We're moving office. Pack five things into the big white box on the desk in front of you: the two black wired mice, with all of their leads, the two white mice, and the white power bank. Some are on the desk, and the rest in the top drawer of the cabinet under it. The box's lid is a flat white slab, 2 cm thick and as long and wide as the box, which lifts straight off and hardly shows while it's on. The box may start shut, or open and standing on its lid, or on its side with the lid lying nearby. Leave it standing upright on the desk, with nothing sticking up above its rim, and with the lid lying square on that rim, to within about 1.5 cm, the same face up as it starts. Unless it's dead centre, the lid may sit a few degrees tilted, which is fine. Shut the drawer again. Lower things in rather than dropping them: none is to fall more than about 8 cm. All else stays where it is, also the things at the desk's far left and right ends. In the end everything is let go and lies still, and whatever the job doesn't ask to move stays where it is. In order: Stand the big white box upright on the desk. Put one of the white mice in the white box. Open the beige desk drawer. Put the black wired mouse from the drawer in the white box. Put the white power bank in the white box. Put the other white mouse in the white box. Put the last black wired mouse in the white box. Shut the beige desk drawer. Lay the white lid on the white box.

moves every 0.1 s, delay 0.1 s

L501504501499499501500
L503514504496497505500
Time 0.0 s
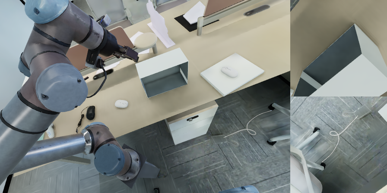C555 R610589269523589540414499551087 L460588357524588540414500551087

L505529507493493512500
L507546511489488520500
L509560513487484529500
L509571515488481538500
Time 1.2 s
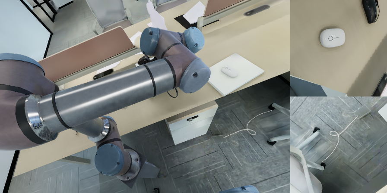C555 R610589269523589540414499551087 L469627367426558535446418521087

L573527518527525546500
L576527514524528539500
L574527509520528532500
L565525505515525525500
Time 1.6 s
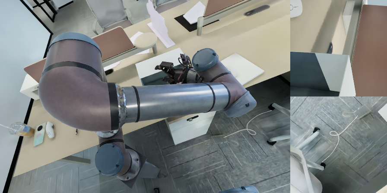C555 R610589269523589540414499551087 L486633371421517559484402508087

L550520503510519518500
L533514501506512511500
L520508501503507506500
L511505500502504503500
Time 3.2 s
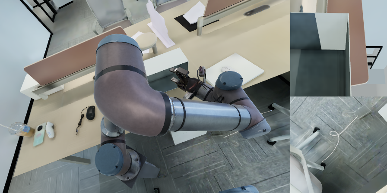C555 R610589269523589540414499551087 L497638374431500573500400500060

L487500512500500500495
L487500512
L488500511
L488500511
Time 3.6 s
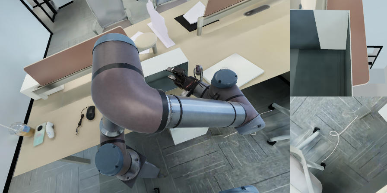C555 R610589269523589540414499551087 L494638377431500573500400500056

L489500510
L489500510
L490500509
L491500508
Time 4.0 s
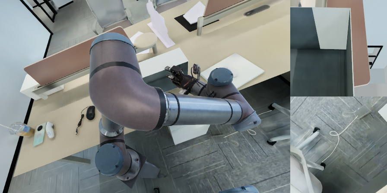C555 R610589269523589540414499551087 L492638379431500573500400500055

L491500507
L492499507
L492499506
L493499506
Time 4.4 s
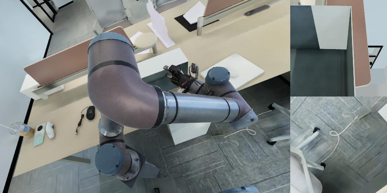C555 R610589269523589540414499551087 L491638381431500573500400500055

L494500505
L494500505
L495500504
L495500504
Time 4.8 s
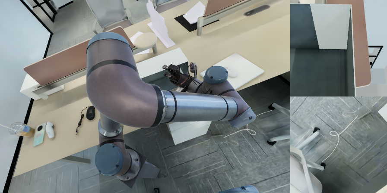C555 R610589269523589540414499551087 L489638382431500573500400500055

L495499503
L495499503
L495499503
L495500503
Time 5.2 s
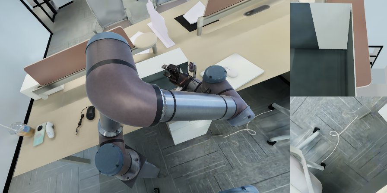C555 R610589269523589540414499551087 L489638383431500573500400500055

L495500503
L495500503
L495500503
L495499503
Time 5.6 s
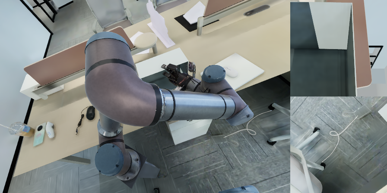C555 R610589269523589540414499551087 L488638383431500573500400500055

L495499504
L496499503
L497500502500500500460
L497500501500500500460
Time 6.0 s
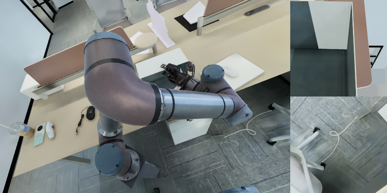C555 R610589269523589540414499551087 L487638384431500573500400500055

L498500501500500500460
L498500500
L499500500500500499460
L499500500500500499471
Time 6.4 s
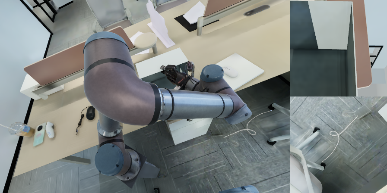C555 R610589269523589540414499551087 L487638384431500573500400500016

L500500500500500500484
L500500500500500500484
L500500500500500500486
L500500500500500500486
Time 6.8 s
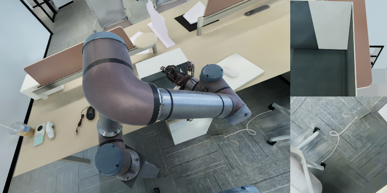C555 R610589269523589540414499551087 L487638384432500573500400500013

L500500500500500500487
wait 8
L500495501498500500490
L500489502
L499485505493500499490
L498482507490500498490
L498482511486500497490
L497483513483500496490
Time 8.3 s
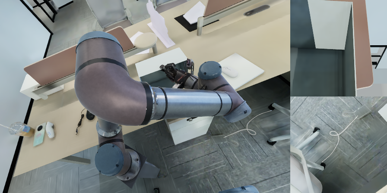C555 R610589269523589540414499551087 L487635386431505572498400505013

L496485516480500495490
L495486517478500495490
L495488519477500494490
L494490519476500494490
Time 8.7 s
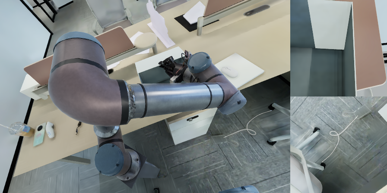C555 R610589269523589540414499551087 L486632389431520570494403522013

L495493520475500494490
L494495521474500494490
L495499521473501493490
L495500522473501493490
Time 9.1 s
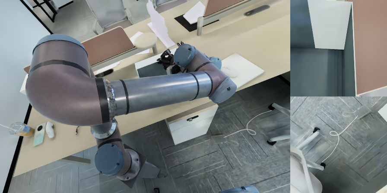C555 R610589269523589540414499551087 L484630394432537563490410542013

L496504521473501493490
L496506521474501493490
L496509519475501493490
L496511519476500493490
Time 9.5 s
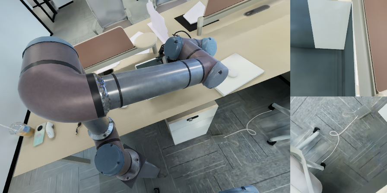C555 R610589269523589540414499551087 L483632399435554553485422561013

L497514517477500494490
L497515516477500494490
L497517515478500494490
L497518514479501495490
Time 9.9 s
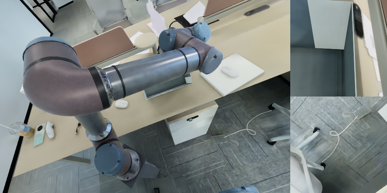C555 R610589269523589540414499551087 L482635403438567541481436575013

L497519513480501495490
L498519512481501495490
L498520511482500495490
L498520510483500495490
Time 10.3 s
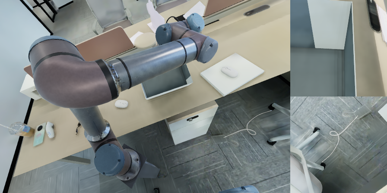C555 R610589269523589540414499551087 L481640406441575529479450584013

L498521510483500495490
L498521509484500496490
L498521508484500496490
L498522508485500496490
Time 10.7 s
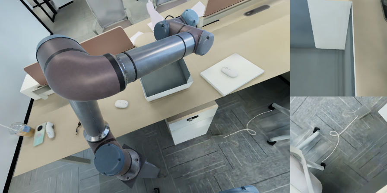C555 R610589269523589540414499551087 L480645408444581518477463590013

L498522507485500496490
L498522506485501496490
L499522506485501496490
L499522505486501496490
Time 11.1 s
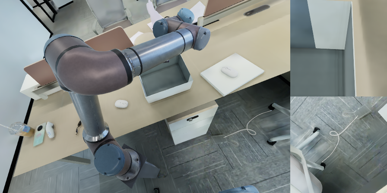C555 R610589269523589540414499551087 L480650410446584508476476594013

L499523505486500496490
L499523505486500497490
L499524504486500497490
L499522504487500497490
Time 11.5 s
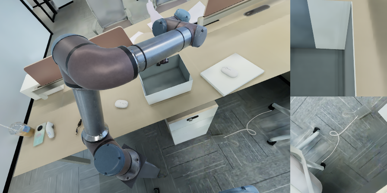C555 R610589269523589540414499551087 L479656411449586498475487596013

L499522503488500497490
L499522503489500497490
L499519502492501498490
L500517501495501498490
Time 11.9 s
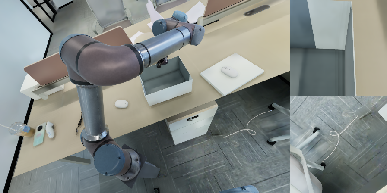C555 R610589269523589540414499551087 L479661411451586490475497597013

L500512501497501499537
L500507501498500499537
L500505500499500500537
L500505500499500500537
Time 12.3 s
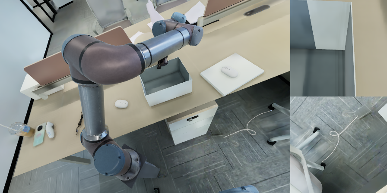C555 R610589269523589540414499551087 L479664412452587488475500597021

L500503500500500500528
L500501500500500500513
hold
hold
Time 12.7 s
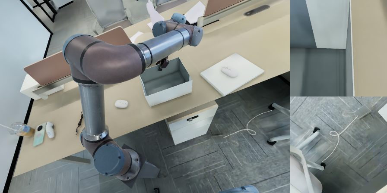C555 R610589269523589540414499551087 L479664412452587488475500597049

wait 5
L503494501500500500506
L506489502500500500506
L509484503500500500506
L512481503500500500506
L514479503
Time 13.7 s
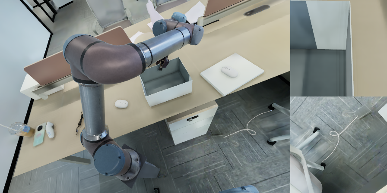C555 R610589269523589540414499551087 L480662412451587487475500597056

L512482503
L512482503500500500526
L511483503500500500526
L512482503500500500526
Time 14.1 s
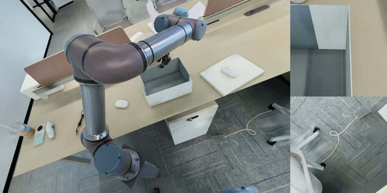C555 R610589269523589540414499551087 L483658413451586487475501597055

L512481503501500500526
L510485502501500500514
L507490502
L505494501
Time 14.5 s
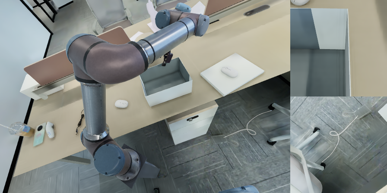C555 R610589269523589540414499551087 L485654413451586487476500597081

L503496501
L502498501
L502498501
hold
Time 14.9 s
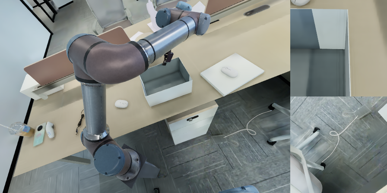C555 R610589269523589540414499551087 L486653413451586488476500597081

hold
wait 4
R502502503
R506510511501497502500
R511522524502494505500
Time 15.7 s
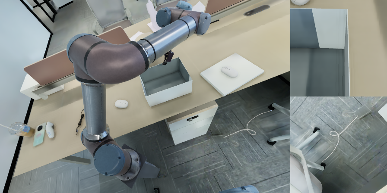C555 R610589270523589540414499551087 L486653413451587488475500597081

R516538541504490508500
R519556558505486511500
R517575575506482515500
R509594588507479518500
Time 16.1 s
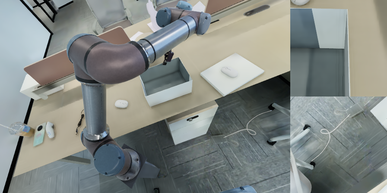C555 R614599280513589545410491543087 L486653413451587488475500597081

R503578571505483514500
R491592578506482516500
R476607582506480518500
R476588566505484515500
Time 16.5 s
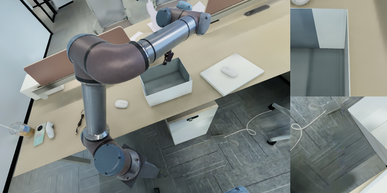C555 R615620300493586550407476528087 L486653413451586488475500597081

R459605570505482518500
R440618570505481520500
R447597554504484516500
R428610553504483519500
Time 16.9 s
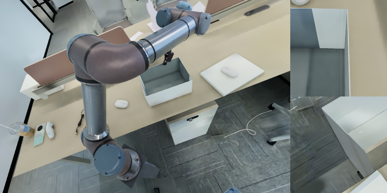C555 R605646317473582551409461512087 L486653413451586488475500597081

R444581536503487514500
R425595534503486516500
R406605528502484519500
R420586521502487515500
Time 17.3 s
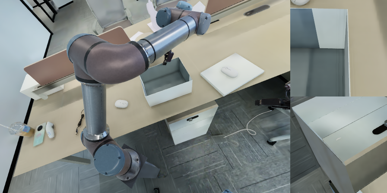C555 R589668327456575549414449500087 L486653413451586488475500597081

R405592513501486517500
R397592504501486518500
R416572500501489514500
R410572492500489515500
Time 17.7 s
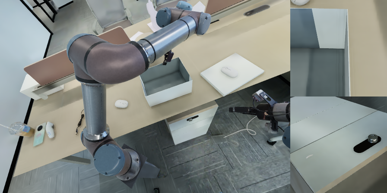C555 R567690330440567544422438490087 L486653413451586488475500597081

R411566486500490514500
R412562481500491514500
R421553479499492512500
R439540481499494509500
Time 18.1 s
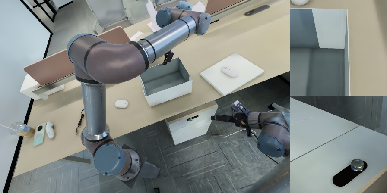C555 R546706327430560538431429484087 L486653413451586488475500597081

R459526486500496506500
R476515491500497504500
R487508495
R493504498
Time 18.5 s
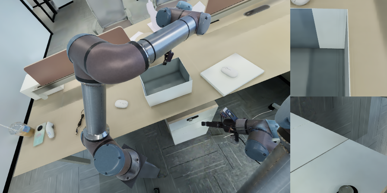C555 R537712324426556536435426482087 L486653413451586488475500597081

R496502499
R498501499
hold
hold
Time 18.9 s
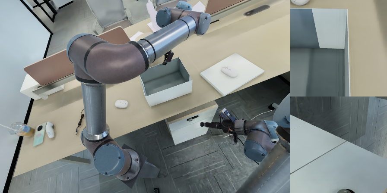C555 R536712324425556535436425482087 L486653413451586488475500597081

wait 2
L500486500500505500500
L500455501500516499500
L500424501500527500500
L500416501500530500500
L500432501500524500500
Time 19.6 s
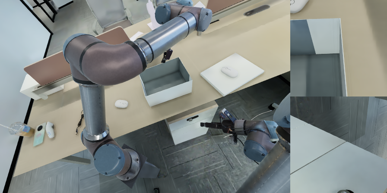C555 R536712324425556535436425482087 L486642414450587494489500599081

L500454500500516500500
L500474500500509500500
L501486500500505500500
L501493500
